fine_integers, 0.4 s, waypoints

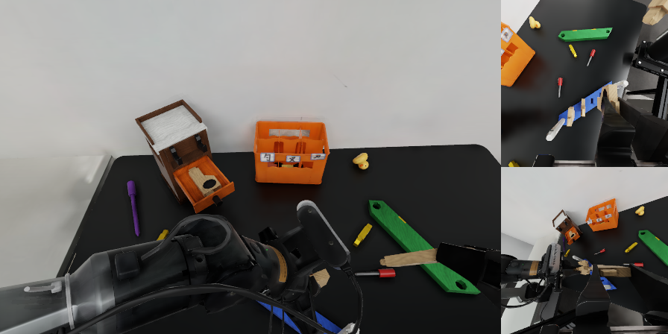R 149 -193 320, 67 50 -55, 17 -82 -55, 48. L 157 -33 209, 16 -49 -86, -94 -34 2, 13. Camera 27 36 628, 65 3 -76, -1 -100 -4
14902,-19343,32012,-23352,746,-9840,4777,15706,-3310,20863,22561,-15792,6088,1274

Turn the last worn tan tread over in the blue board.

14885,-19316,32023,-23354,747,-9834,4239,14851,-1287,25373,22994,-9709,4175,722
